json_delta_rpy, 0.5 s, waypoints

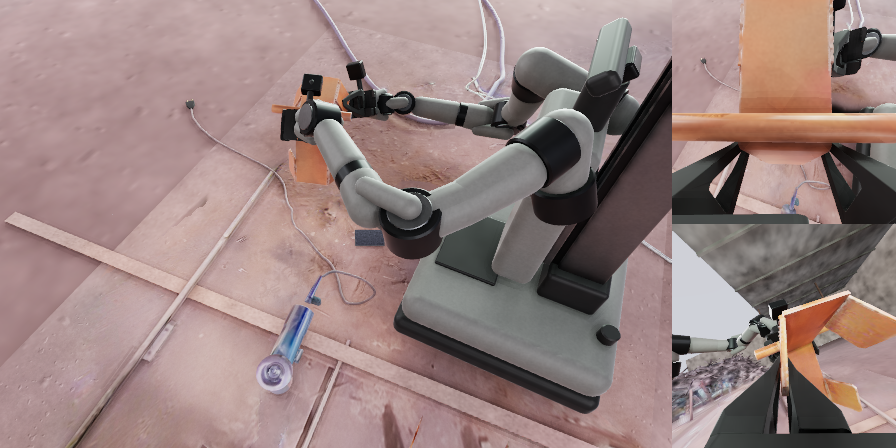R 490 -81 444, 13 81 57, 92 12 -38, 6. L 514 33 437, 24 -65 -72, -95 -31 -3, 80. Camera 100 756 1145, 27 -55 -79, -90 -44 0

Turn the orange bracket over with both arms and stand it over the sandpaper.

{"right": {"position": {"x": -4.2, "y": -7.4, "z": -31.9}, "rotation": {"roll": 22.4, "pitch": 7.7, "yaw": -0.1}, "grip": 0.00}, "left": {"position": {"x": 3.4, "y": -15.9, "z": 11.6}, "rotation": {"roll": 20.8, "pitch": 6.6, "yaw": -0.9}, "grip": 0.42}}
